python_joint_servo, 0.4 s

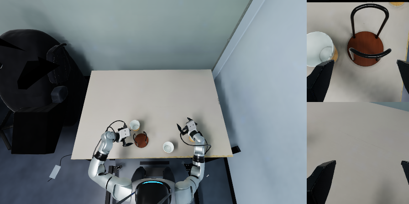R joints -32 -38 -8 7 15 35 42, 405 -182 125, 80 50 -33, 54 -84 5, 82. L joints -38 66 -11 -11 -21 42 -76, 279 161 139, 20 -63 -75, -95 -30 0, 82. Camera 73 -2 1053, 45 3 -89, 6 -100 -1
right.servo_j([-0.560, -0.671, -0.139, 0.129, 0.269, 0.607, 0.729])
right.gripper.move(0.082)
left.servo_j([-0.667, 1.151, -0.195, -0.191, -0.368, 0.740, -1.327])
left.gripper.move(0.082)

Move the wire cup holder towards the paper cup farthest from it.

left.servo_j([-0.651, 1.207, -0.241, -0.235, -0.421, 0.734, -1.291])
